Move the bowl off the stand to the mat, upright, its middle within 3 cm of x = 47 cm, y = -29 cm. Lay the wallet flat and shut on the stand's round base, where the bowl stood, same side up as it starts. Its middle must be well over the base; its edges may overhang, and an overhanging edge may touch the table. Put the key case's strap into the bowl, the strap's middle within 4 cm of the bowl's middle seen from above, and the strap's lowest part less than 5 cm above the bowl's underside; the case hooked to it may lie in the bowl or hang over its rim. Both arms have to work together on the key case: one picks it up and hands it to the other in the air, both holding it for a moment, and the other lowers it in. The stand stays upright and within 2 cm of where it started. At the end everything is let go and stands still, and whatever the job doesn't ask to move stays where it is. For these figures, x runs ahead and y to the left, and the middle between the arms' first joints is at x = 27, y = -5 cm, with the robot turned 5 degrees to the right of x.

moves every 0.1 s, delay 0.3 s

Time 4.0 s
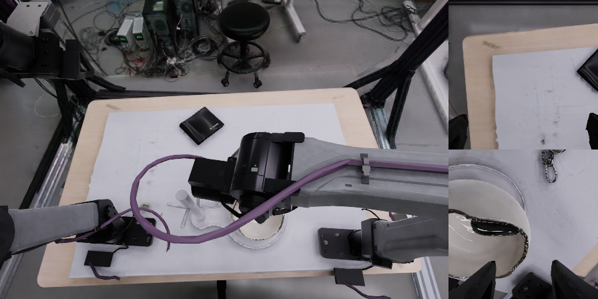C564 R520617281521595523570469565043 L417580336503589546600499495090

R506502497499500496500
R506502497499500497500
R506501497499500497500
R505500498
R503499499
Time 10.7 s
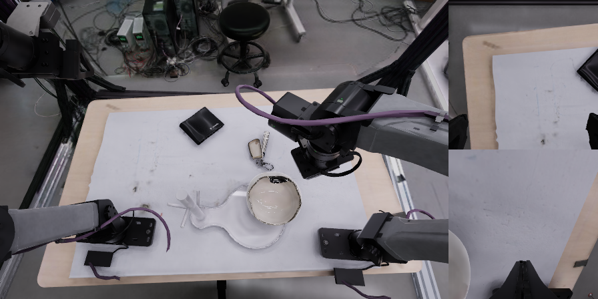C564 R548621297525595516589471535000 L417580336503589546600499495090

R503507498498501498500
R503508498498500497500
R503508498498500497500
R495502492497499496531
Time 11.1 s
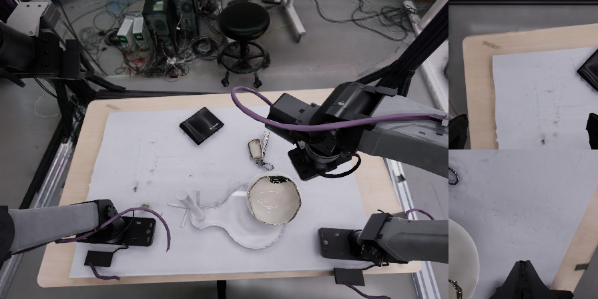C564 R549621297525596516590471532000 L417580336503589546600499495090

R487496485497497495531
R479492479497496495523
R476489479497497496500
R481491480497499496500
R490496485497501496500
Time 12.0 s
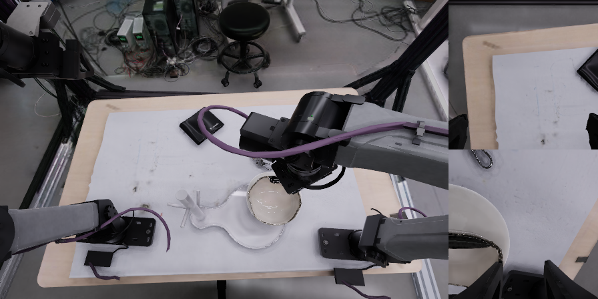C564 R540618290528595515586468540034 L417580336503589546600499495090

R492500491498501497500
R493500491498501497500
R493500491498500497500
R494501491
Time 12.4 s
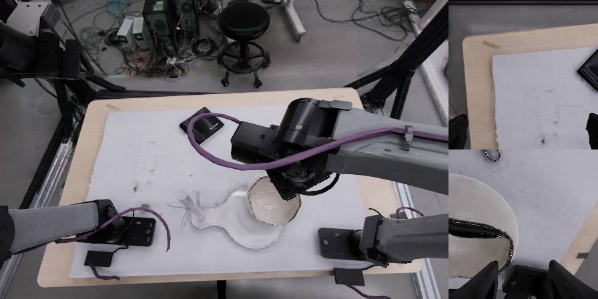C564 R537617287529594515585467541039 L417580336503589546600499495090

R496501493
R498501495
R499501497
R499501497
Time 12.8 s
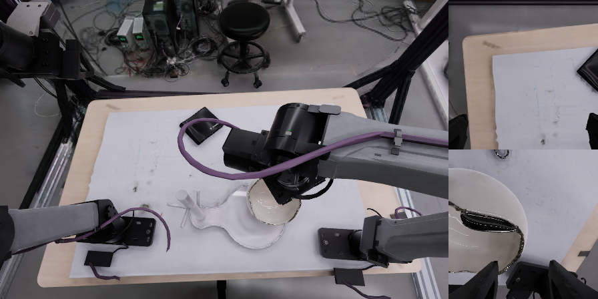C564 R535617285530594514584467543039 L417580336503589546600499495090

R499502497
R500501498
R500501498
R500500499
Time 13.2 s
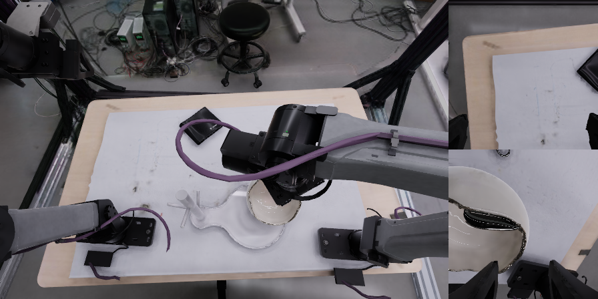C564 R535617285531594514584466542039 L417580336503589546600499495090

hold
hold
hold
R502509501503502499500
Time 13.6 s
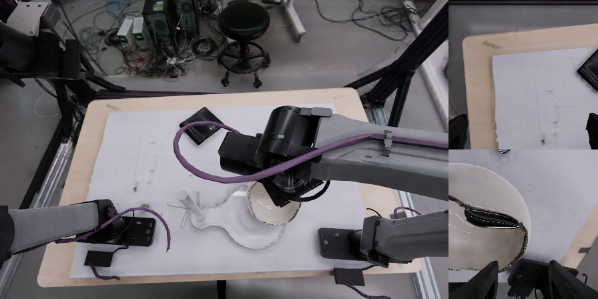C564 R535617284532594513584466542039 L417580336503589546600499495090

R504518501505503498500
R509529503505503498500
R511536507505502498500
R509534510505501500500
R506531512505500502500
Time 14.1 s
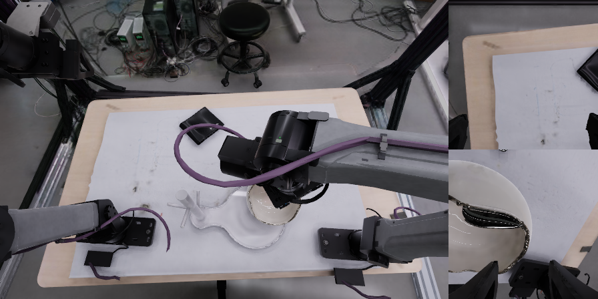C564 R536621283534593513584463540039 L417580336503589546600499495090

R504525513505500503500
R504522513504500503500
R501514511504499502500
R501508509503498502500
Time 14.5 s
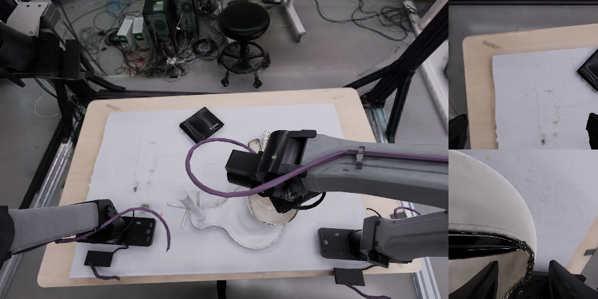C564 R540629283536592513584461539039 L417580336503589546600499495090

R500504507503498501480
R502504506503498500480
R504503505502498499489
R504503505502498499500
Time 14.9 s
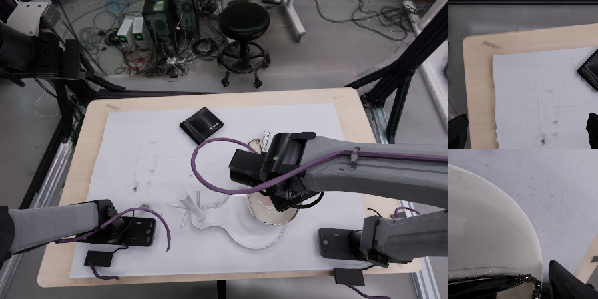C564 R540633285534593514585463537035 L417580336503589546600499495090

R503503504
R502501503
R501500502501499500480
R500500501501500500480
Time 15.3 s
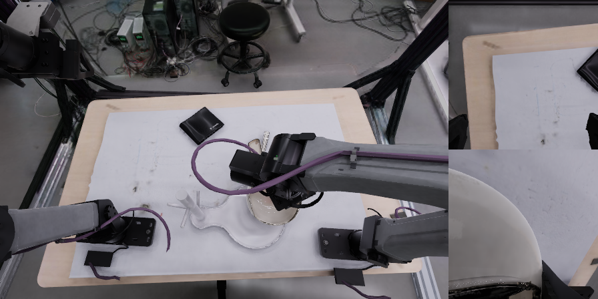C564 R540634286535593515585462537020 L417580336503589546600499495090

R499500500500500501493
R501501498499500499494
R501501498499500499494
R501501498499500499494
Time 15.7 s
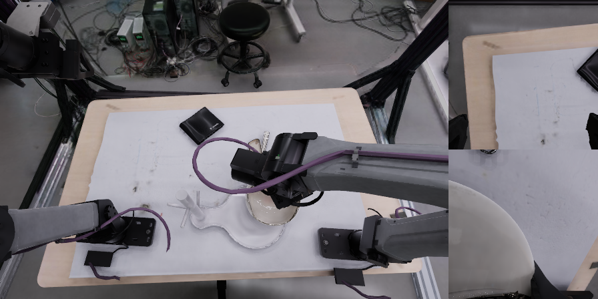C564 R540634287534592518585462537007 L417580336503589546600499495090

R501501498
R502501498
R502493498
R502486498
R502477499
R501469499
R497472500
R496479501501500503494
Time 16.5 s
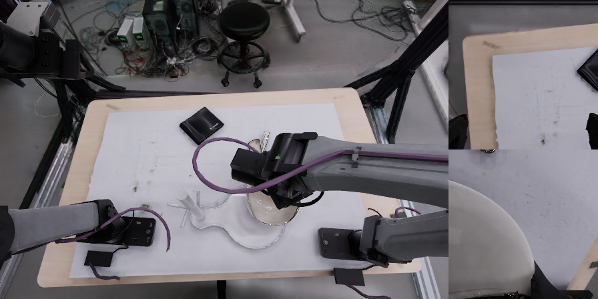C564 R541633287535592517584461537007 L417580336503589546600499495090

R498486500
R498487500501500503494
R497488500501500504494
R497488501501500504494
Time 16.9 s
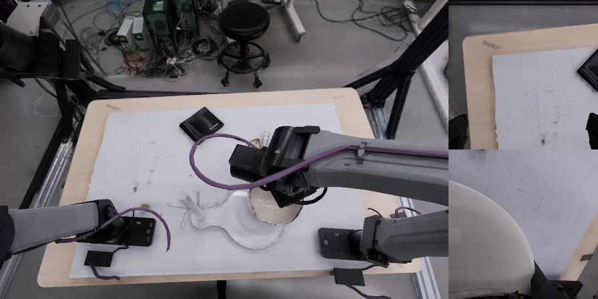C564 R541629287537591516583460538007 L417580336503589546600499495090

R496489501501500504494
R496492501501500503494
R497497500
hold
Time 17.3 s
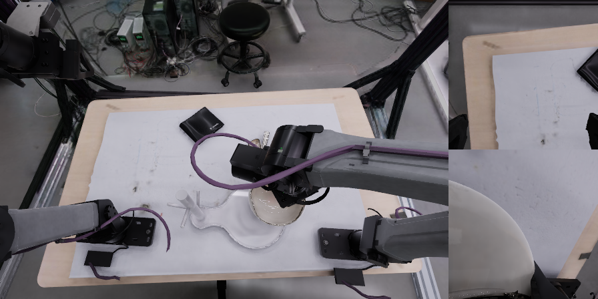C564 R541627286536592516584460538007 L417580336503589546600499495090

hold
hold
hold
R510501507500504501494 L500500500500500500460
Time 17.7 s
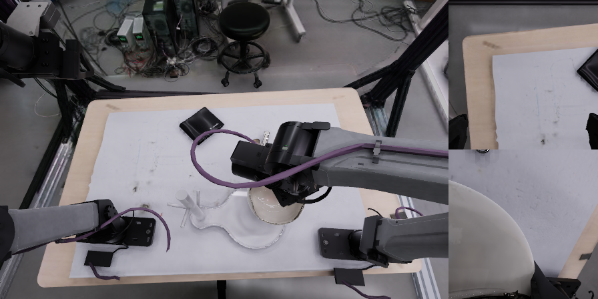C564 R541626287535592517584461538007 L417580336503589546600499495090

R521501513500508501494 L500500500500500500460
R532501520500512502494 L500500500500500500461
R539503522500513501494 L500500500500500500482
R537504521499511501494 L500500500500500500490
R536505522499510501494
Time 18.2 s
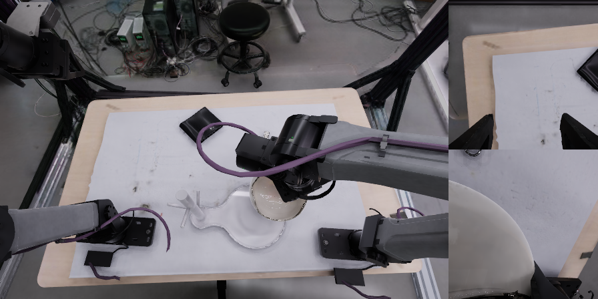C564 R544625289534593514587463533007 L417580336503589546600499495046

R535506523500509501494
R536506524500509501494
R536507524500509501494 L505506500499498496500
R537507525501509501494 L510512499499497493500
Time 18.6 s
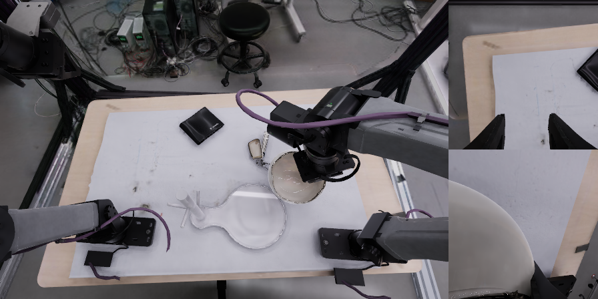C564 R558625297534594506593465515007 L417580336503589546600499495032

R535508525501509501494 L514517499499495490500
R529517522501506500494 L522522499499493486500
R524526520500504500494 L529524499500491482500
R514533514 L534527500501490478500
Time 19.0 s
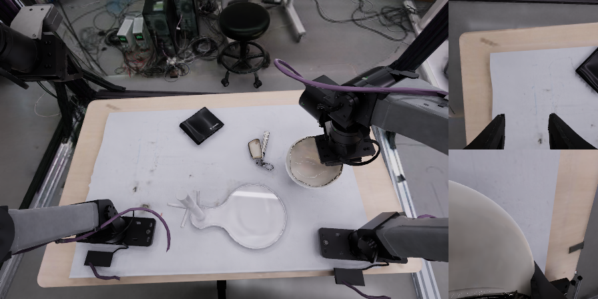C564 R568625303533595500595467502007 L418583335505590544600496497032

R507537509 L535528501501488476500
R501527507 L525516504502491482500
R500522508 L526514506503491482500
R499519508 L528517506503490481500
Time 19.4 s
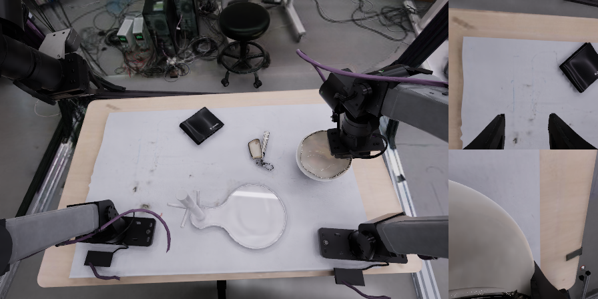C564 R576631307532595497595468496007 L425593333515590541598481506032

R500517505 L524515503502493484500
R501514502 L526516503501492482500
R501510502 L527517506502490481500
R501509502 L524514504502493484500
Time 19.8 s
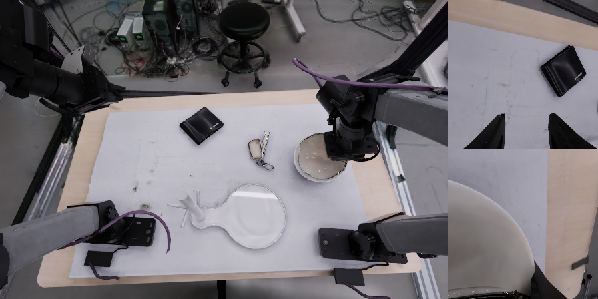C564 R576636308531595498595469496007 L433603332527587540591463517032

R501509501500500499514 L526516503501492483500
R502509501500500499510 L528516506502491481500
R502508500500500498508 L523512504502493484500
R502507499499500498515 L525515504502492482500
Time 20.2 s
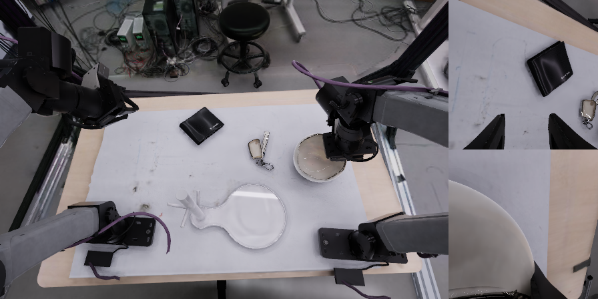C564 R576636308531595498595469496007 L439609332535584541584453525032

R502505499499500499515 L527514507503490480500
R501502499500500499509 L524512505503493484500
L525513506502492483500
L526513510503491481500
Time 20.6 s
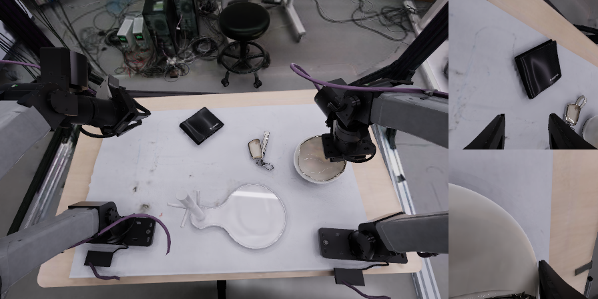C564 R576638309532595499595468496027 L445617331543579543574441533032

L523512507503493483500
R498492500 L523516507502493484500
R495486500 L523517512504493485500
R494481500 L524524511503494486500
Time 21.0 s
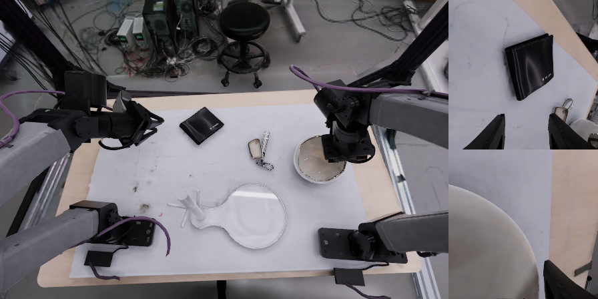C564 R576639309532595499595468496031 L452626330551573545562433540032

R490469501 L520529513503496489500
R488462501 L516525518506497492500
R491467499 L512512519508498495500
R493468496 L508499516509499496500
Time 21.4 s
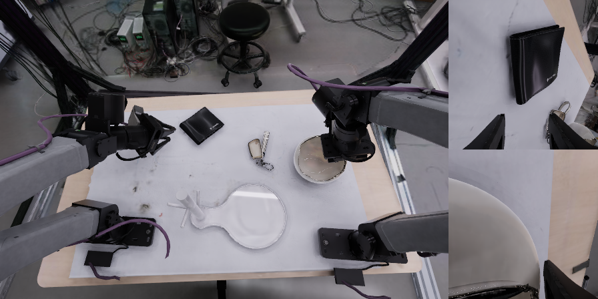C564 R575636309533594498594467498031 L458636329556569546551428546032

R496471493498503500500 L505489514509499497500
R494469494 L503491509507499498500
R495474496 L502496504504499499500
R496478494 L501498502
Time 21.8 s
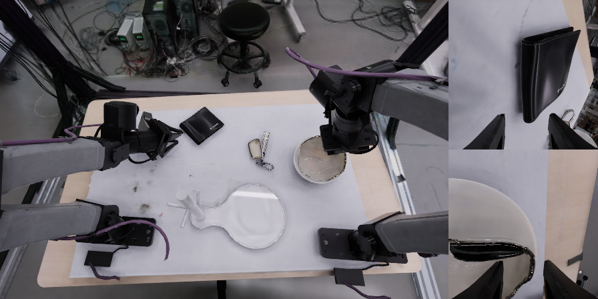C564 R572627310533594499594467498031 L461642333558565549547424545032

R497481494
R496482495
R496483496
R496484496
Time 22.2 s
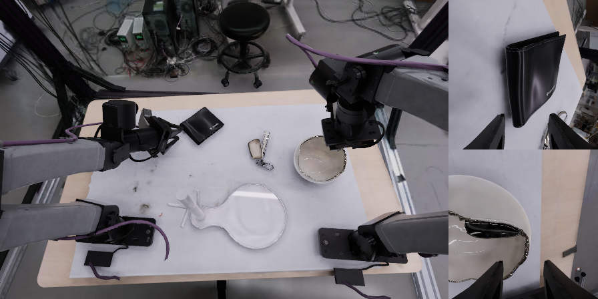C564 R571622310534594499594466498031 L461641334559563551546422543032

R496484497
R496484497
R497488497
R498491496
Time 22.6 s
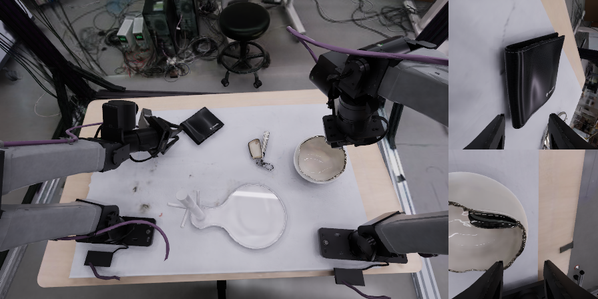C564 R570618310534594499594466498031 L461641334558563552546422543032

R498493497
R497494498
R497494498
R497494499
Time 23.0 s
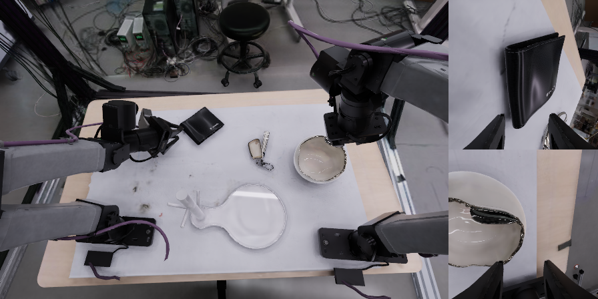C564 R570616309534594498594466498031 L461641334558563552546422543032

R497495499
R498497498
R498499498
R499499499
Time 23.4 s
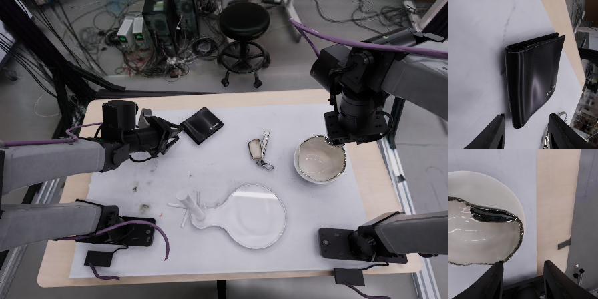C564 R570615309534594498594466497031 L461641334558563552546422543032

hold
hold
hold
L501504500
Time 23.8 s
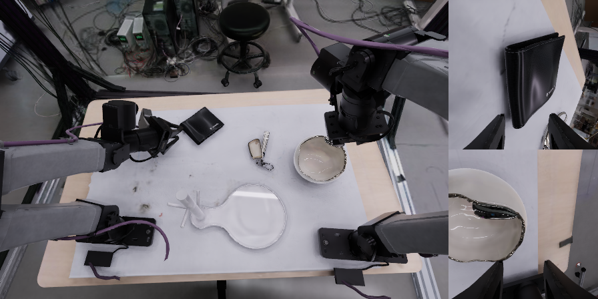C564 R569615309533594497594467496031 L461641334558563552546422543032

L502506501
L502506501
L502508503
L502508504
L501507503
L501507504500499500500
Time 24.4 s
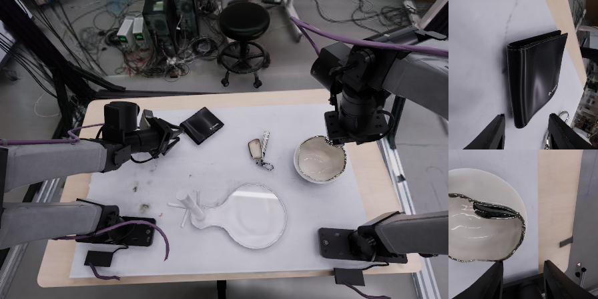C564 R569615309533594498594467496031 L462642334559563551546422543032

L502507505
L502507504
L501507503
L500507503
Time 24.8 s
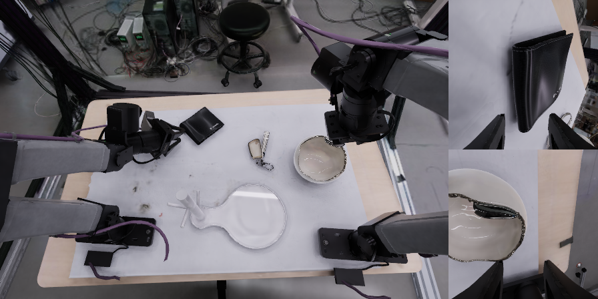C564 R569615309533594498594467496031 L462645334559563551546423543032

L500509503
L500511503
L500510503
L500509504
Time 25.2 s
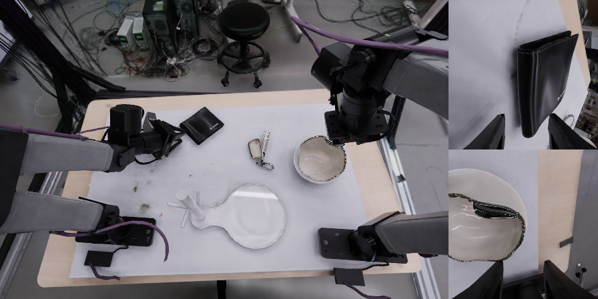C564 R569615309533594498594467496031 L463646334558563551546423543032

L500508504
L500510503
L499513500
L498516498
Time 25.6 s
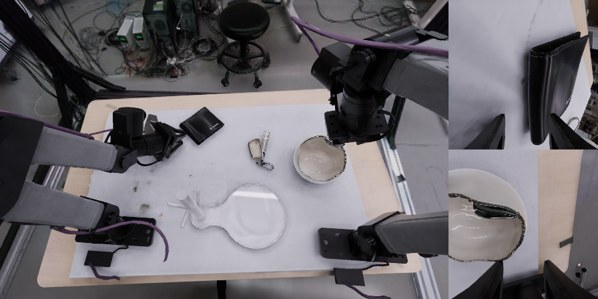C564 R569615309533594498594467496031 L463649335559562551546422542032

L500500500500500500500
L500500500500500500500
hold
L499502500
